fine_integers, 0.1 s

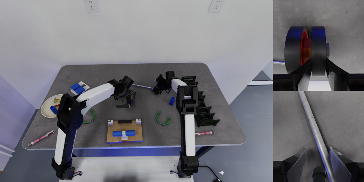R 570 -197 16, 40 58 -71, 82 -57 0, 39. L 430 31 100, 47 2 -88, -4 100 0, 24. Camera -126 -53 815, 64 -1 -76, -1 -100 0
56981,-19716,1559,-23119,-12184,-9602,3936,42999,3095,10019,-470,26483,118,2372

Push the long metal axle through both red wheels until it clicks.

55822,-19168,1443,-23142,-12124,-9486,4044,43002,3093,10021,-485,26494,125,0
